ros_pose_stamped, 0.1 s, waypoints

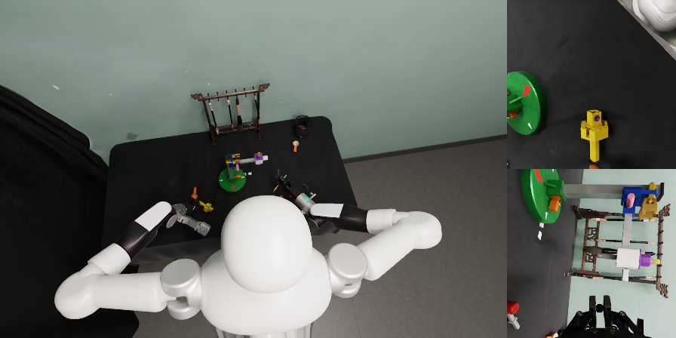R 432 -115 159, 81 56 -17, 14 10 99, 9. L 374 276 69, 40 -30 -86, -67 54 -50, 18. Camera -40 21 1267, 43 -2 -90, -10 -99 -2
right_pose: {position: {x: 0.4316, y: -0.1146, z: 0.1590}, orientation: {x: 0.354, y: 0.678, z: 0.571, w: 0.300}}
right_gripper: {position: 0.0089}
left_pose: {position: {x: 0.3741, y: 0.2758, z: 0.0686}, orientation: {x: -0.420, y: 0.869, z: -0.232, w: 0.119}}
left_gripper: {position: 0.0182}

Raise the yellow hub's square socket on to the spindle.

right_pose: {position: {x: 0.4318, y: -0.1145, z: 0.1591}, orientation: {x: 0.354, y: 0.679, z: 0.569, w: 0.300}}
right_gripper: {position: 0.0000}
left_pose: {position: {x: 0.3841, y: 0.2673, z: 0.0463}, orientation: {x: -0.419, y: 0.869, z: -0.236, w: 0.116}}
left_gripper: {position: 0.0186}
